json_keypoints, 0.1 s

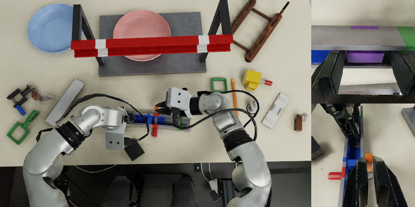R 341 -25 83, 6 87 -48, 100 -6 0, 8. L 325 87 28, 24 -2 -97, 6 100 0, 52. Camera 136 -21 830, 28 1 -96, 2 -100 0
{"right": {"points": [334.7, -130.3, 140.3, 327.6, -24.5, 82.5, 355.3, -26.2, 82.5]}, "left": {"points": [296.7, 88.9, 144.4, 327.4, 123.0, 27.7, 322.9, 50.9, 27.9]}}

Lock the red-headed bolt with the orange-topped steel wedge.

{"right": {"points": [334.5, -130.7, 132.2, 331.3, -25.5, 73.6, 351.3, -26.8, 73.6]}, "left": {"points": [296.5, 89.2, 144.6, 327.4, 123.7, 28.0, 322.9, 50.8, 28.2]}}
